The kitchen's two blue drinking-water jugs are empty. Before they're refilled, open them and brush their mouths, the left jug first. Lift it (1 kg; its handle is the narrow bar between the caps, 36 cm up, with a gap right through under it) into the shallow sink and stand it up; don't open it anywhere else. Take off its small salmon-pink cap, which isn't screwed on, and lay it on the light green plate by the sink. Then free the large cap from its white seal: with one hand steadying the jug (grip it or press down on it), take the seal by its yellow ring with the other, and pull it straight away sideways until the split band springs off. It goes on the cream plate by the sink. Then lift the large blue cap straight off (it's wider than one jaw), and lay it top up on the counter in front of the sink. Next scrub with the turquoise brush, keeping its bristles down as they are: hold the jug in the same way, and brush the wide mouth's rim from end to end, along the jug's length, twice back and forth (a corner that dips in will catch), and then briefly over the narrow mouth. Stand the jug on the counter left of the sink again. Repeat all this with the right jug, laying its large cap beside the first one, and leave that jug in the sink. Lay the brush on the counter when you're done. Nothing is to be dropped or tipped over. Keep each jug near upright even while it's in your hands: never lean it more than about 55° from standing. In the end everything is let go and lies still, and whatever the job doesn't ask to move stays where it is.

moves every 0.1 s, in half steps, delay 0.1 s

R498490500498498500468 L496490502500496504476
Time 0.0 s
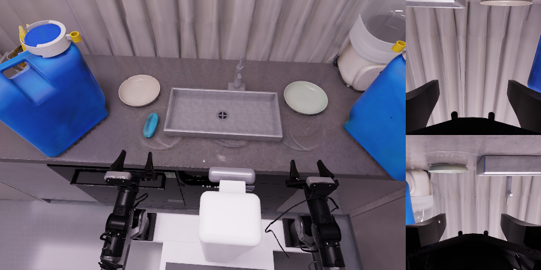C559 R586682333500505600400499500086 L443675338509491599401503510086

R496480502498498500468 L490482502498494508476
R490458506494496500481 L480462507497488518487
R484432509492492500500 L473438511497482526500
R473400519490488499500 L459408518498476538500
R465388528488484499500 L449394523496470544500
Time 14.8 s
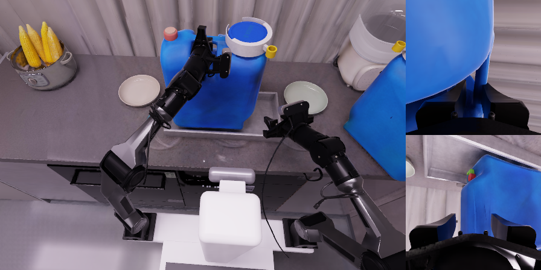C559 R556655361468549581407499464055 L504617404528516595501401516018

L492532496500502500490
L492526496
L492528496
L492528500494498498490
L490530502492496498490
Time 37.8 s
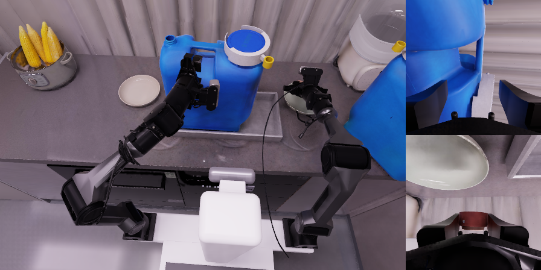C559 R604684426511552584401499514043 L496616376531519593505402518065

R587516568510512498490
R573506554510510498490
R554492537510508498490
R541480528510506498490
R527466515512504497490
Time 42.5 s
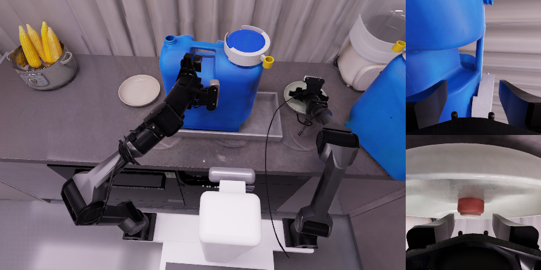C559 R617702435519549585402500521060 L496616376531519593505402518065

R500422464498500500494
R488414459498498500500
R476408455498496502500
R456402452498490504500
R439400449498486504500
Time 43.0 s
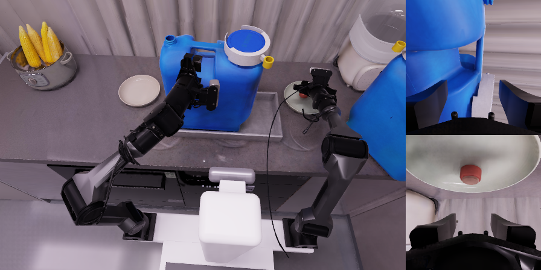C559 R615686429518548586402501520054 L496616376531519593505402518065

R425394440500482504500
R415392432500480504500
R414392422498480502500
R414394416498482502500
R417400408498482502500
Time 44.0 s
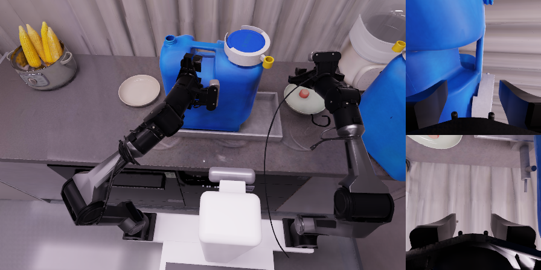C559 R581634392493540592400501492054 L496616376531519593505402518065

R409428408504474502500
R404432417504472504500
R407446433502472504500
R411456444502472504500
R422472464500474504500
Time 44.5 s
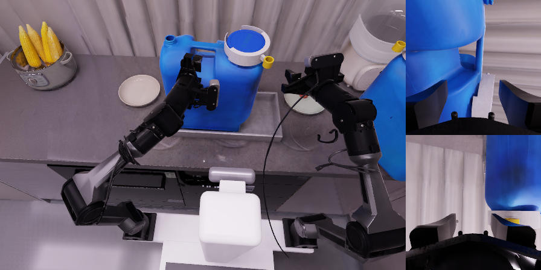C559 R564616373476531592403501474054 L496616376531519593505402518065

R429482478498478504500
R442496497496482502500
R450506508494486502500
R467516518492492500500
R477520523492496500500
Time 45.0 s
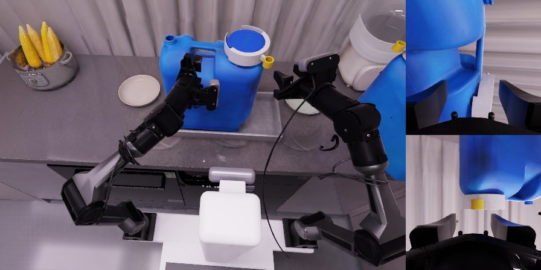C559 R552609365463526589408500461054 L496616376531519593505402518065

R483522525492498498500
R485522527492498498500
R487522527492500498500
R489522527492500498500
R489522525492500498500
R493518520494500498500
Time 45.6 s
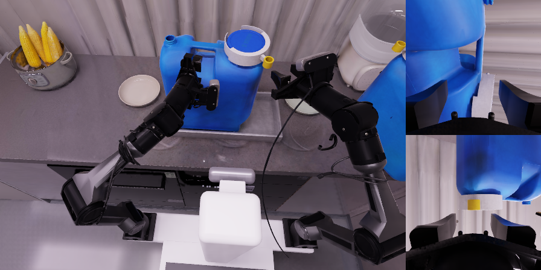C559 R551610366462527588408500461054 L496616376531519593505402518065

R497510510
hold
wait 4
L500500504
L500500508
L503500518
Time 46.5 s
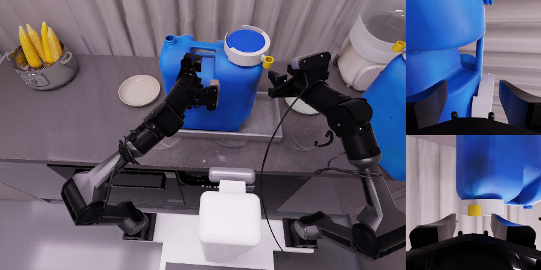C559 R550612368462529588408500461054 L496616376531519593505402518065

L507500526502500498500
R500498500 L512502535
R498498500 L518502541
R496498508 L519500551
R493498514 L521500557
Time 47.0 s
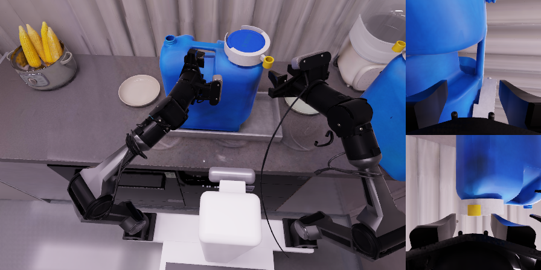C559 R550611368462529588408500461054 L498618382529519594506402518065

R489502525 L521500561502502496500
R486504533 L521500561
R484504541 L517500555504500496500
R482500545502500502500 L514498549
R484498543 L510494538
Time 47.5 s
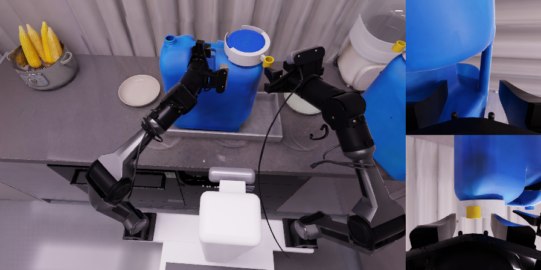C559 R548612373462531587408499460054 L502622396528520594506402519065

R484496541 L507488530504502496500
R488494533 L503482518504502496500
R487492527 L500480510504502494500
R491490518 L498478502504504494500
R495490512 L496476496504504494500
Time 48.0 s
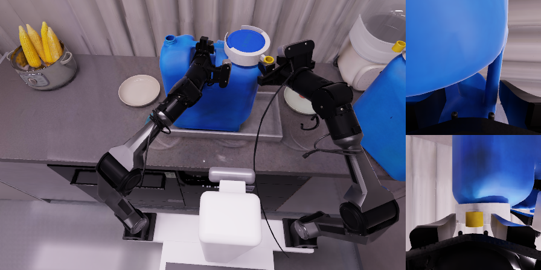C559 R545614380462531587408499460054 L504624402527521594507402520065

R498488506 L498478494504504494460
R500488504 L498478494506502494460
R502486502 L498478494506502494460
R502486500 L496490496502502496468
R502486500 L492502496498500498480
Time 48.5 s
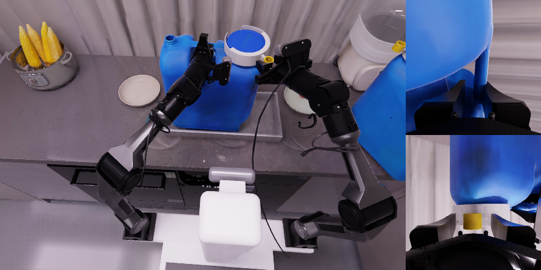C559 R544614381461531587408499460054 L504621403529517594504401516019

R502486500 L492502496498500500482
R502488500 L494504494498500500482
R502492500 L496502496498500500482
R502494498 L496502496
R502496498 L496502498
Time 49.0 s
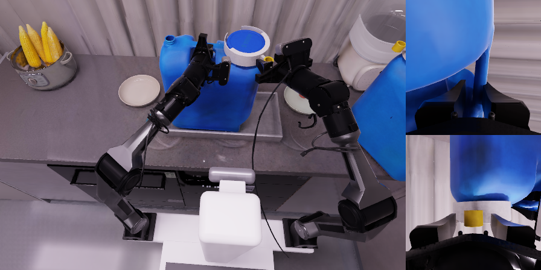C559 R544613381461529587408499460054 L504621402530517594504401517019

R502498498500500500460 L496502498
R502498498500500500460 L496502498
R502498498500500498460 L496502500
R502500498500500498474 L496502500
R502500498500500498474 L496502500
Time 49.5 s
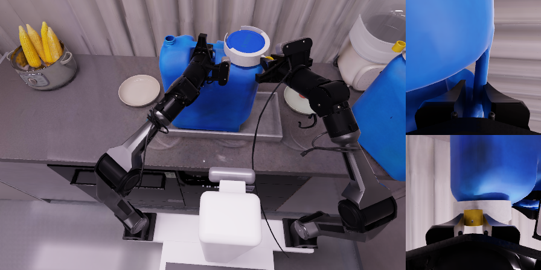C559 R544613381461529588408499460028 L504621402530517594504401517019

R500502500500500500474 L496502500
R504502496
R506502492
R513504483
R519506477498500500490
R526506467
R532506456
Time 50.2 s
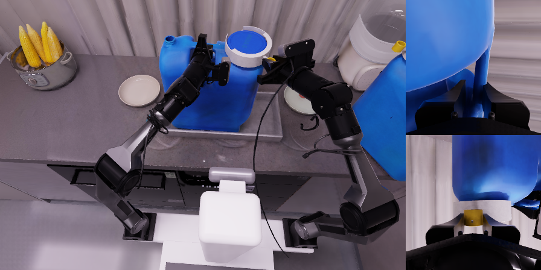C559 R546613379462529588408499460028 L504621401530518594504402517019

R539508446 L498502504
R543508440 L498502504
R545506436496500498490 L494502506
R543506438 L494502506
R541506442 L496502506
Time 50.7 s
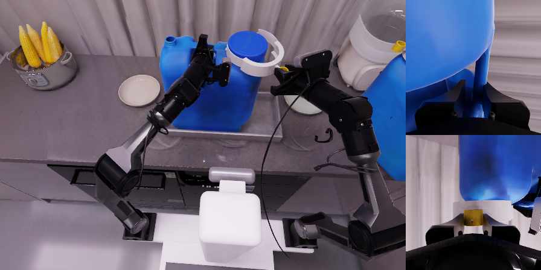C559 R554613368462529588408499461028 L505621401531518594504402517019

R541506442 L496502506
R534508450 L496502506
R526510457 L496500506
R515510471496498504490 L504500502
R511516483494498504490 L510502498
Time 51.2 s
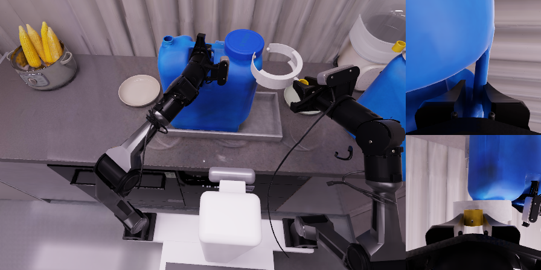C559 R563610355464527590407502462028 L503621402529518594504402517019

R504524492490496502490 L508500498
R498524496490494504490 L508500498
R492524504490494504490 L508502498
R491524510490494506490 L508500498
R489524515490494506490 L508500498
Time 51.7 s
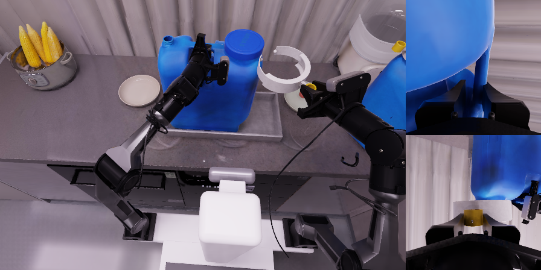C559 R565610352465526590407503463028 L503621402529518594504402517019

R489524515490494506490 L506500500
R489524515490494506490
R489524515490494506490
R491520514490494504490
R495516512492496502490
